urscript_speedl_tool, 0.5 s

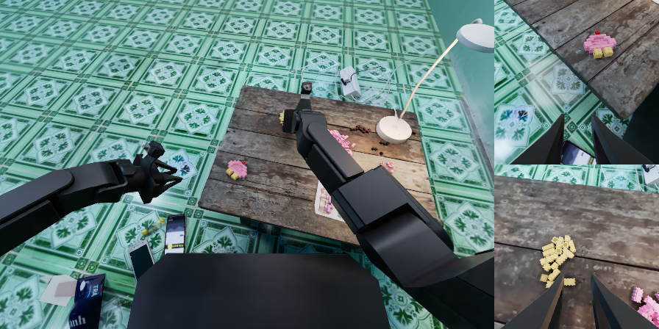R 153 542 473, 1 72 69, 100 5 -6, 28. L -188 507 257, 61 67 42, 57 0 -82, 28. Base. Camera 570, 0 87 50, 100 0 0

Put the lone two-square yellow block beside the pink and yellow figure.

speedl(in_tool([-0.001, -0.012, 0.001, 0.00, 0.00, -0.02]), a=5) # right
rq_move(180) # right
speedl(in_tool([0.000, 0.000, 0.000, 0.00, 0.00, 0.00]), a=5) # left
rq_move(181) # left
set_base([0.000, 0.000, 0.000])
